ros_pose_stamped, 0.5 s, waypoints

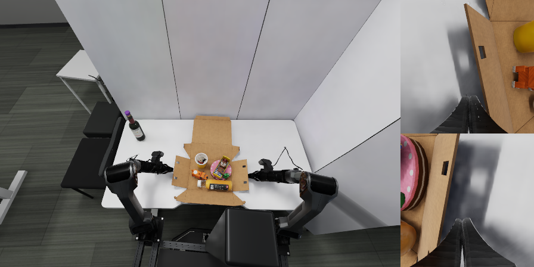R 276 -216 41, 27 62 -74, 16 -78 -60, 0. L 299 240 46, 22 -64 -74, -25 -77 59, 0. Camera -83 47 1022, 55 3 -84, 3 -100 -1
right_pose: {position: {x: 0.2756, y: -0.2161, z: 0.0411}, orientation: {x: -0.932, y: -0.034, z: -0.155, w: 0.328}}
right_gripper: {position: 0.0000}
left_pose: {position: {x: 0.2992, y: 0.2402, z: 0.0463}, orientation: {x: 0.928, y: -0.080, z: 0.146, w: 0.332}}
left_gripper: {position: 0.0000}

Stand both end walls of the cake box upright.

right_pose: {position: {x: 0.2722, y: -0.2131, z: 0.0421}, orientation: {x: -0.928, y: -0.031, z: -0.153, w: 0.339}}
left_pose: {position: {x: 0.2930, y: 0.2347, z: 0.0441}, orientation: {x: 0.925, y: -0.076, z: 0.138, w: 0.346}}
